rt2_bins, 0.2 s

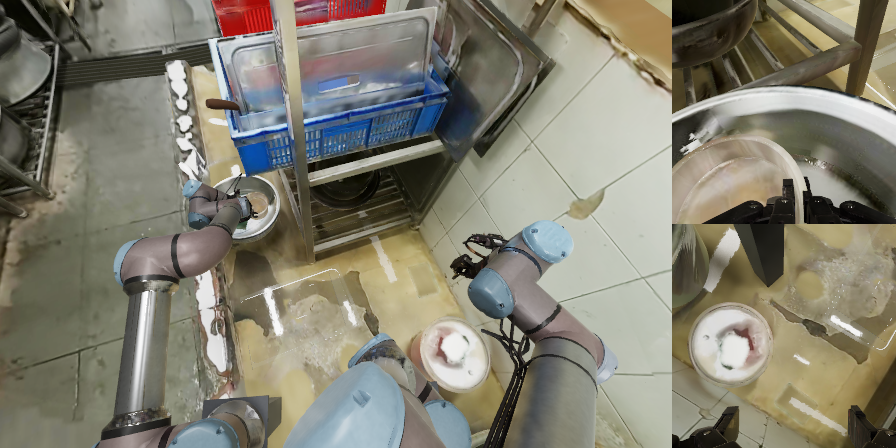R 298 -404 661, 0 0 -100, 69 73 0, 87. L 789 277 216, 1 -62 -78, -98 15 -13, 7. Camera 123 -8 1427, 44 -6 -89, -7 -100 3

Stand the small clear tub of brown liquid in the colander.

0 128 128 128 128 128 128 1 128 128 124 128 128 128 255
